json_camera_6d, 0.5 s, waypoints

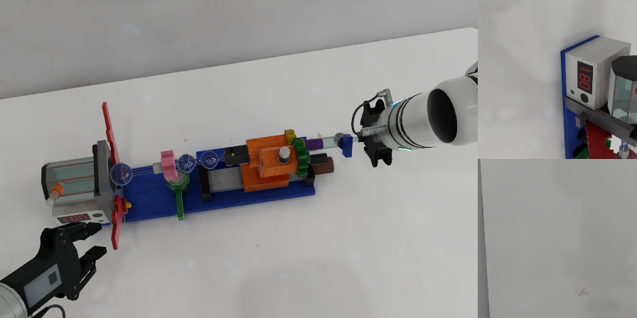R 183 -33 777, -7 4 100, 13 99 -3, 0. L -183 103 664, 40 -33 86, -10 -94 -32, 26. Camera 785, 0 -46 -89
{"right": {"position": [0.183, -0.033, 0.777], "rotation": [0.989, -0.133, 0.070, 0.135, 0.991, -0.027], "gripper": 0.000}, "left": {"position": [-0.183, 0.103, 0.664], "rotation": [-0.912, -0.036, 0.409, -0.105, -0.943, -0.316], "gripper": 0.026}}

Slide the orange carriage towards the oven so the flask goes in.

{"right": {"position": [0.166, -0.031, 0.775], "rotation": [0.988, -0.136, 0.074, 0.138, 0.990, -0.026], "gripper": 0.000}, "left": {"position": [-0.183, 0.103, 0.664], "rotation": [-0.912, -0.038, 0.408, -0.103, -0.943, -0.317], "gripper": 0.027}}
